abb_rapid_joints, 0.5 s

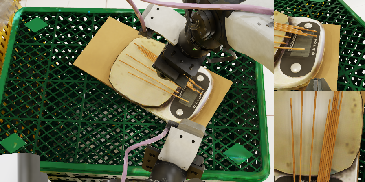R joints 26 98 70 -43 -13 -32, 322 -29 121, 18 34 -92, 87 -49 -1, 79. L joints -80 94 22 31 -51 -34, 182 -52 81, 85 -34 -41, -37 -93 0, 0. Camera -1 -7 737, 38 7 -92, 3 -100 -6
T_ROB_R: MoveAbsJ [26.2,98.5,70.3,-43.4,-13.0,-32.2], vmax, fine, tool0;
T_ROB_R: g_MoveTo 79.0;
T_ROB_L: MoveAbsJ [-80.4,94.2,22.4,30.9,-50.7,-33.5], vmax, fine, tool0;
T_ROB_L: g_MoveTo 0.0;

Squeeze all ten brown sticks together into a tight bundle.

T_ROB_R: MoveAbsJ [35.5,123.8,103.1,-70.2,0.2,-21.0], vmax, fine, tool0;
T_ROB_R: g_MoveTo 79.4;
T_ROB_L: MoveAbsJ [-80.5,93.5,22.5,31.6,-51.3,-33.4], vmax, fine, tool0;
